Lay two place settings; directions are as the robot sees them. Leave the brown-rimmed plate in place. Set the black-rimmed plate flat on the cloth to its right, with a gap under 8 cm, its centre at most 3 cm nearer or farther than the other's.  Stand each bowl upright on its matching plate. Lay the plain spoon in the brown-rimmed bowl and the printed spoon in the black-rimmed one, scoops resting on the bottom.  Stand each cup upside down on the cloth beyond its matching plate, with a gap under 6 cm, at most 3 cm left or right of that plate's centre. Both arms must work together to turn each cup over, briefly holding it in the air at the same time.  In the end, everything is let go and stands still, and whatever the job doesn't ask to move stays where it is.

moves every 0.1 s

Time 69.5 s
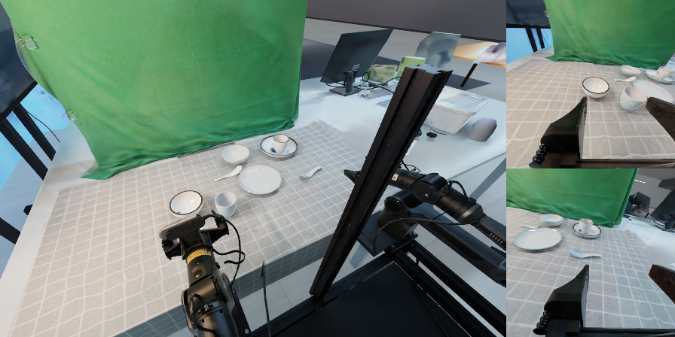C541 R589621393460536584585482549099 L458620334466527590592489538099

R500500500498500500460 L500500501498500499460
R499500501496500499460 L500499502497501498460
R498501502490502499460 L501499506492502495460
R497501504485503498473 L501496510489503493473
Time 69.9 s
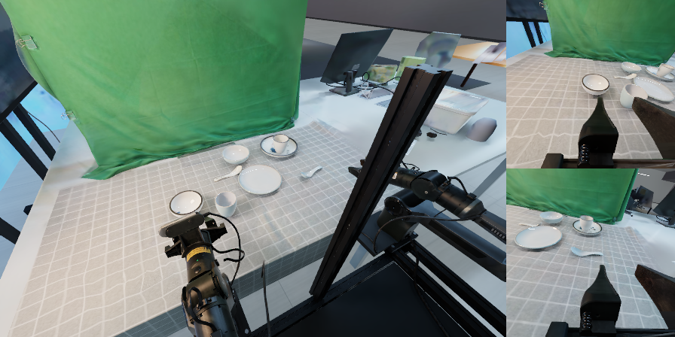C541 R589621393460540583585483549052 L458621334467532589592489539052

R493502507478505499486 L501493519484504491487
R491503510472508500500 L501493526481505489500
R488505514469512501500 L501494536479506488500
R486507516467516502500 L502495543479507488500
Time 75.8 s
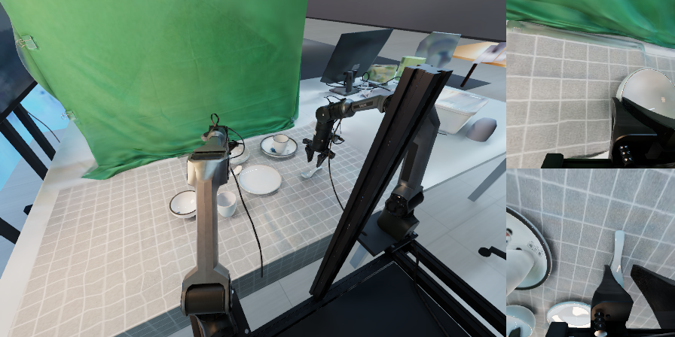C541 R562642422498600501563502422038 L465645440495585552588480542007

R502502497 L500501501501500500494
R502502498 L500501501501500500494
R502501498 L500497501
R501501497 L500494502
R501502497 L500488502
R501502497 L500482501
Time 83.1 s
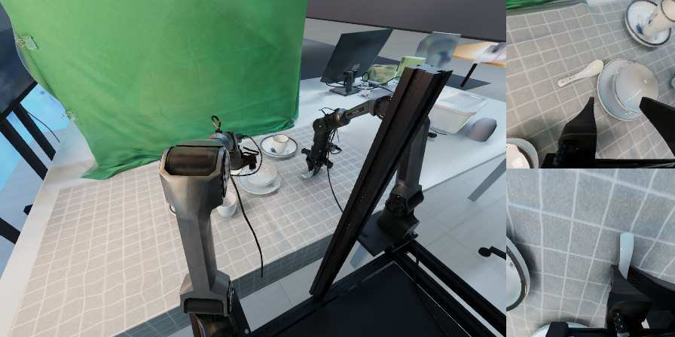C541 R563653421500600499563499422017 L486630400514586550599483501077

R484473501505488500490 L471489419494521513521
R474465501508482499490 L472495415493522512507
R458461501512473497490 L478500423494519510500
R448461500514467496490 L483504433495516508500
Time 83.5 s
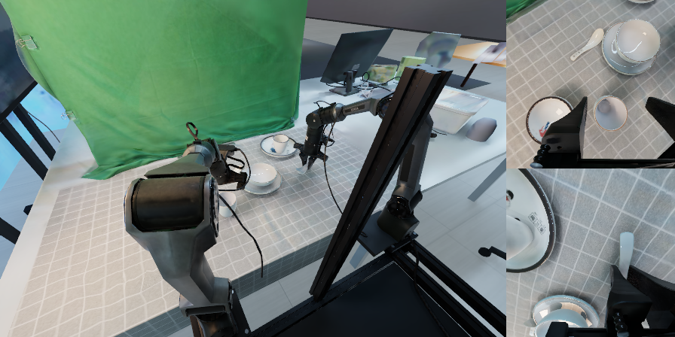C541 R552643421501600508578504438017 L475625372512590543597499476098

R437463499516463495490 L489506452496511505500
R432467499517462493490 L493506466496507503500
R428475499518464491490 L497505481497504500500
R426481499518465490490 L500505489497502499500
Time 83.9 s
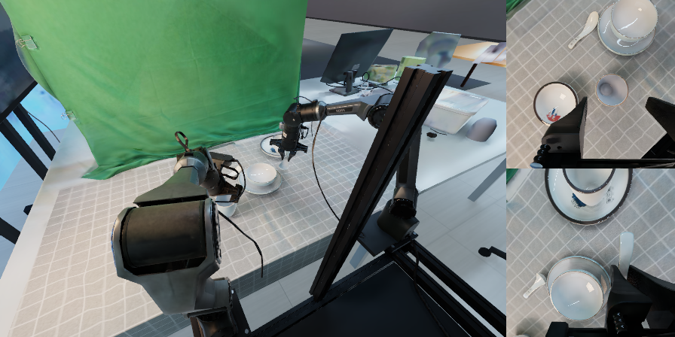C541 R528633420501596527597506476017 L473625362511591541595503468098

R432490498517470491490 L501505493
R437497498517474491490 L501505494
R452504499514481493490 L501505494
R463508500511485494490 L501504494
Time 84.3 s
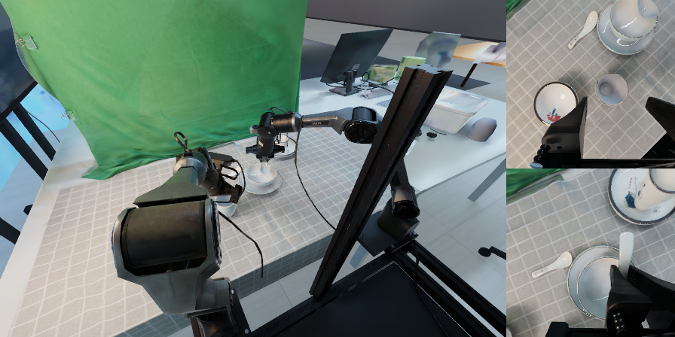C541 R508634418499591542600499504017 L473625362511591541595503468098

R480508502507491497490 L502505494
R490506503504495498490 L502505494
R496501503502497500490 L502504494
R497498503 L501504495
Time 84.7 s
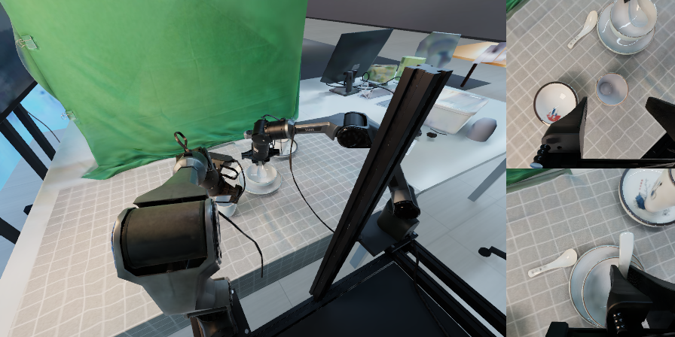C541 R505638418501590545599495509017 L473625362511591540595503468098

R497496503 L501504495
R497496503 L502504495
R497496503 L502504495
R497496503 L502505495
R497496503 L501504495
R497496503 L501504495
R497496503 L501504495
R497496502 L501504495
R498497502 L502505495
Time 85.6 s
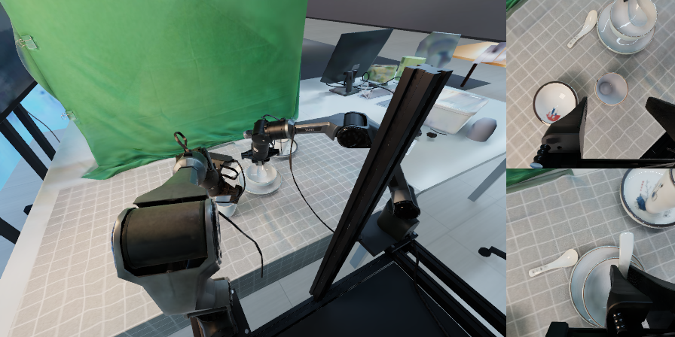C541 R504637418500589545599495510017 L473625362511591540595502468098

R499497502 L501504495
R499497501 L501504496
R499497501 L501504496
R500497501 L501503496
R500497501 L501503496
R500498501 L501503496
R500498501 L501503496
R500498501 L501503496
R500498501 L501503497
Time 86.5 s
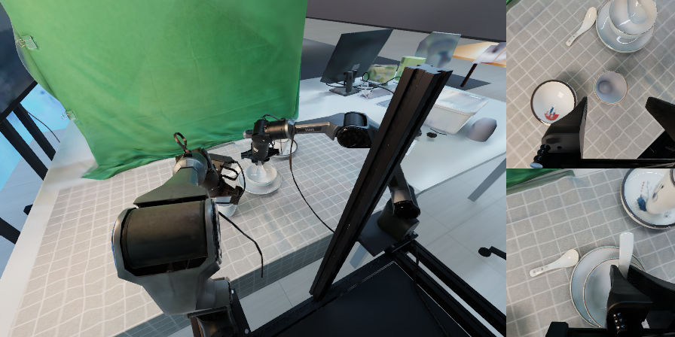C541 R504637418500589545599495510017 L473626361512591539595501468098

R500498501 L500502498
R500498501
R500498501
hold
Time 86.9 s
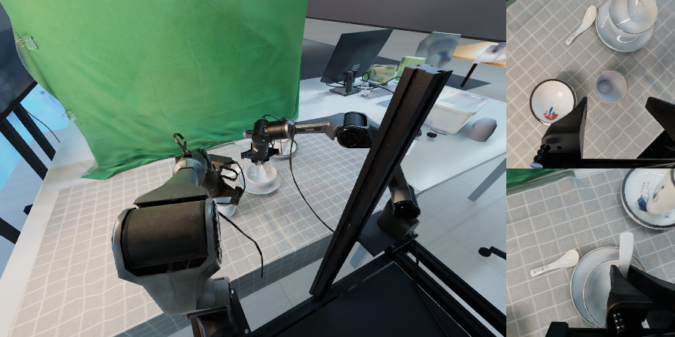C541 R504637418499589545599495510017 L473626361512591539595501468098

hold
R501499501 L501504502
R501501501 L502507505
R501504501 L503516510
R502507500501501500490 L503524516
R503512500 L505529518
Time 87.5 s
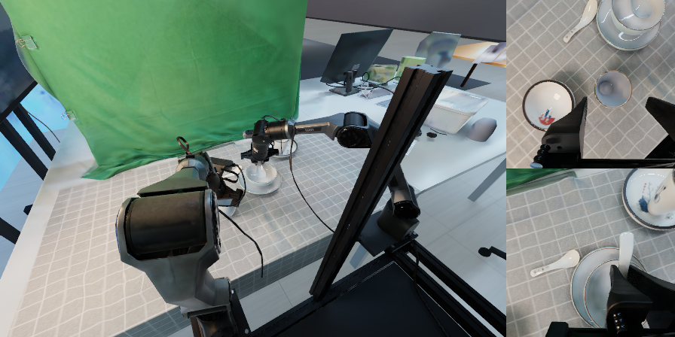C541 R504638419499589546599496511017 L474631362513592537595500468098

R503515500 L505530519
R503515499 L505526517
R503515499500502500490 L504523515
R503514499 L503516511
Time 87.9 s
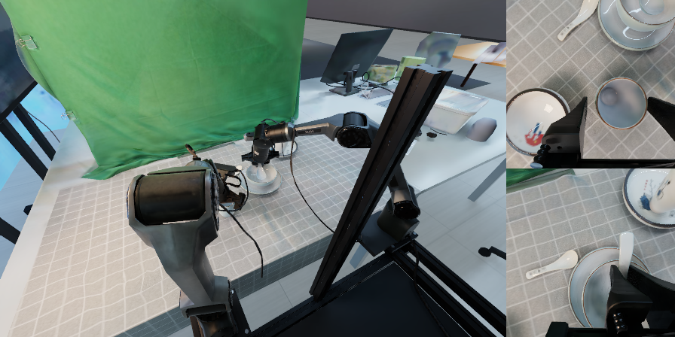C541 R504641419498588547599496511017 L475640367513592537595500468098

R503512499 L502512508
R503510498 L501507506502500501460
R503508498 L501504504502500501460
R502507498500501499514 L501503504501500500462
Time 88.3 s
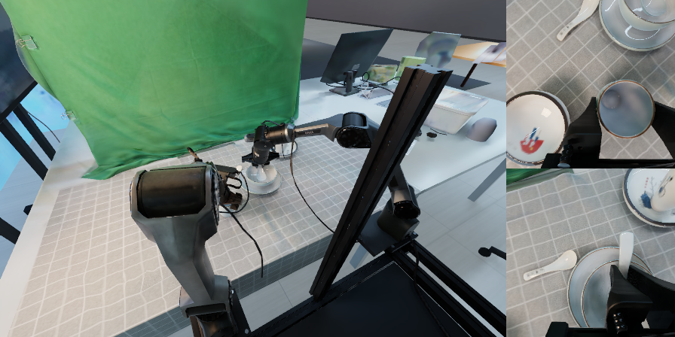C541 R504642419498588547599497510018 L475641367512591538595500469072

R502507498500501499514 L501502503501500500475
R502507498499501499511 L501502503501500501475
R502507497 L501502503500500501475
R502504496 L501500503
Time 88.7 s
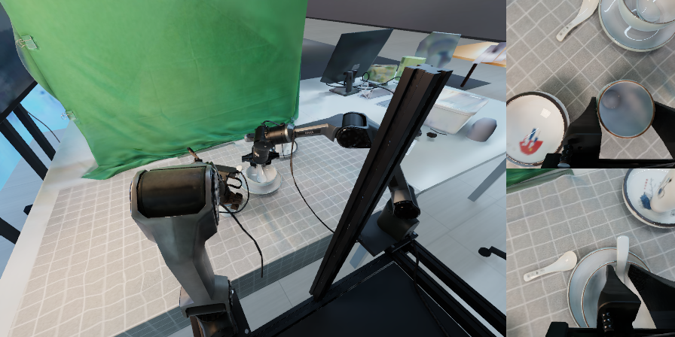C541 R504642419498588548599497510030 L475641368513591539595500469072

R502501496 L500497503
R503493494 L501491504501500500490
R502485492498502500500 L501484505501500499490
R502476491493504503500 L501474512503497495490
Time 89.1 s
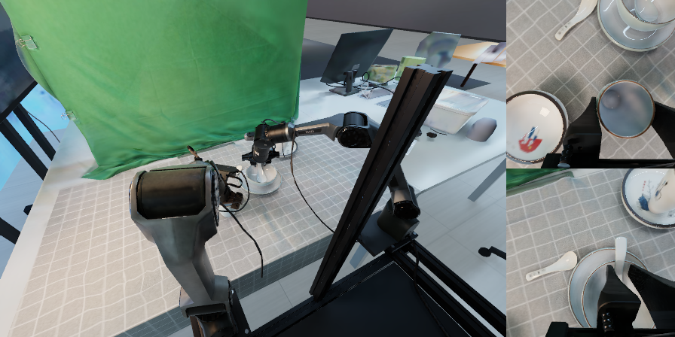C541 R505640419498588548599497510030 L476641367513592537595499469072

R502470490489506507500 L500465519505493492490
R500470489481509512540 L501459529507489486490
R500472492476511516540 L503456535508486480490
R498475494470511521540 L505455542510485475490
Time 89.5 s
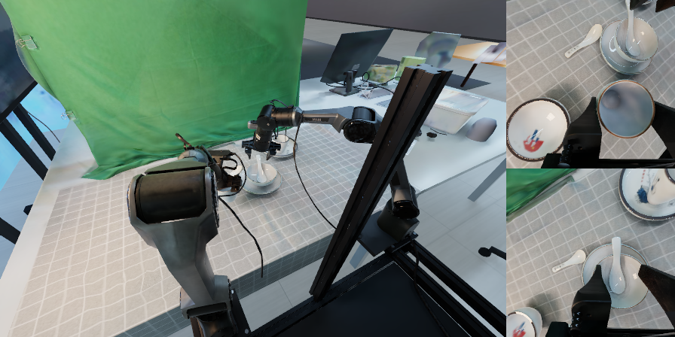C541 R503629417487594531599514499070 L476628376523586545597484480072

R496476493467511525535 L506456547510485471490
R492475493466510527522 L506458549511488469490
R489473492465510528508 L506458550511489468490
R487472492466509529500 L506459551512491467490
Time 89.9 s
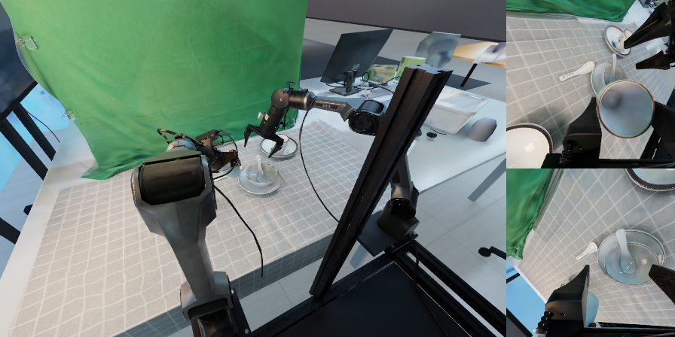C541 R501621418461592500589538476098 L478616391542569559588454492072

R488471492465508530500 L507459551512492467490
R488470492466507530500 L506461550512494467490
R489471492465508530500 L505462549513495467490
R489472492465508530500 L503466543512496471490
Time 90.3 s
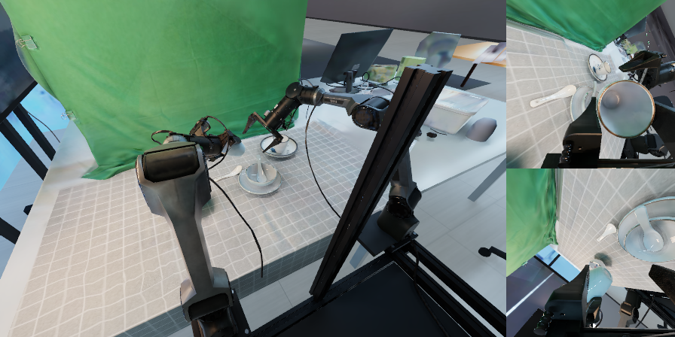C541 R498611418432570478569552450098 L479606407556544570567426493072

R489471493465509530500 L502470537512497475490
R490471495466511530500 L501477526509498482490
R491472497467512529500 L501482518508499488490
R493475500471511526500 L501487510505500493490
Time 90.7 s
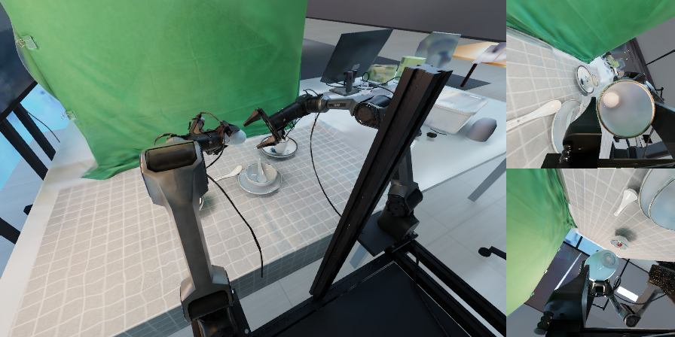C541 R495604418411536471544547423098 L479602415560528575552415490072

R495476503476511523500 L502489505504501497490
R497481502483508517500 L502491503503502499490
R498486501487506512500 L502491502503502499490
R499489499492502507500 L502492502503502499490
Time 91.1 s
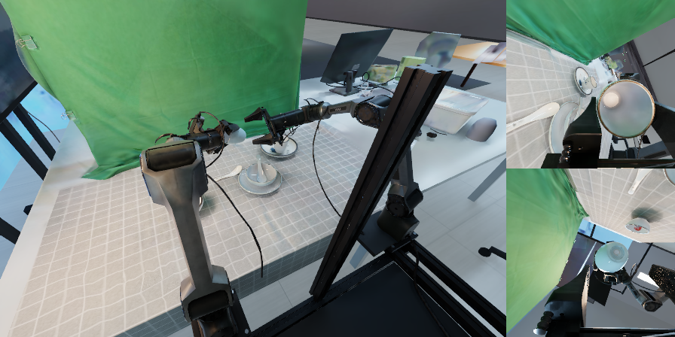C541 R494600420404516476528539412098 L479601416560526575551414489072

R500492498495500505500 L502493501
R501494497497499503500 L502493502
R501494497497499503500 L502493502
R501495497497499503500 L502493502
R501495497498499503500 L502492502
R501495497498499503500 L502492502
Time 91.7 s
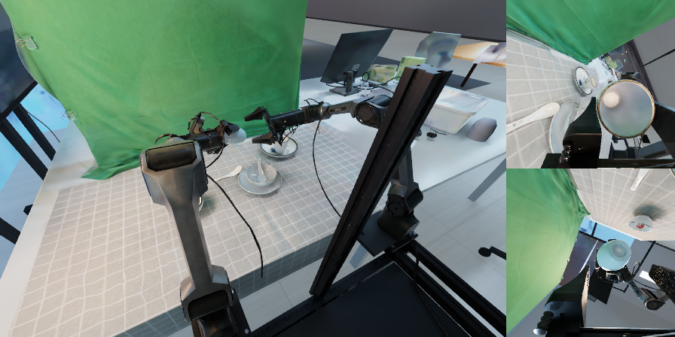C541 R494599420404515477527538412098 L479601416561526575551415489072

R501495497497499502500 L502492502
R501495497497499502500 L502492502
R501495497497499502500 L502492501
R501495497497499502500 L502494501
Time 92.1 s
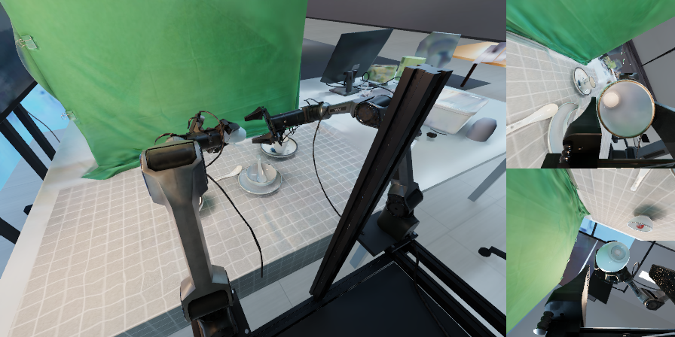C541 R494599420404515477527539412098 L479600416561525575550414487072

R501495497497499502500 L501496501
R501495497497499502500 L501497500
R501496497497499502500 L501498500
R501496497497500502500 L501498500
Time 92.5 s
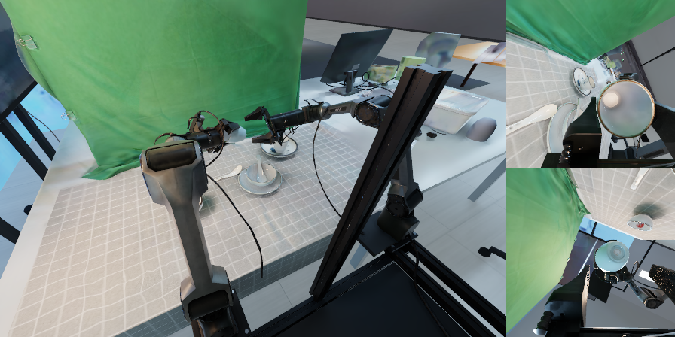C541 R494599420404514476528538412098 L479600416561525575550414487072

R501497498 L501498500
R500498499 L501498500
L501498500
L501498500
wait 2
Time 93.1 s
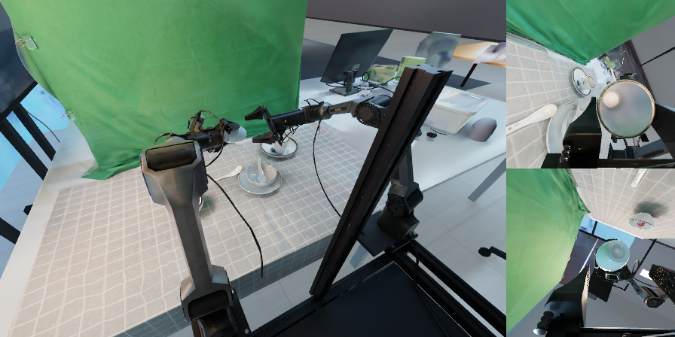C541 R494598420404513476527538411098 L479600416562524575550414487072

hold
hold
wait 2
R497501498
R493502498
